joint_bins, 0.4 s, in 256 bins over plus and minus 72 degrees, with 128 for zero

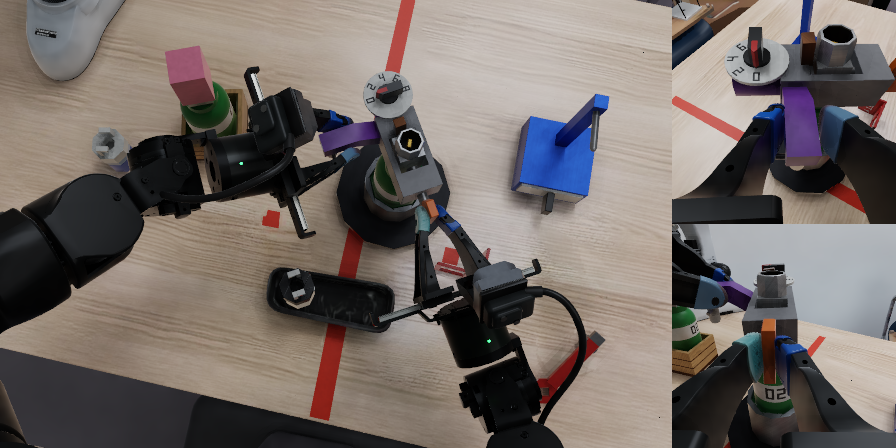R joints -9 17 -24 75 3 7 45, 279 -51 171, 87 49 4, 49 -87 -3, 8. L joints -41 -40 68 77 -37 -22 -12, 338 40 179, 47 -79 -39, -86 -50 -1, 18. Camera 128 11 821, 19 4 -98, 19 -98 0

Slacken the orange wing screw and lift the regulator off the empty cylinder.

130 138 122 135 82 93 115 0 128 128 128 128 128 128 128 0
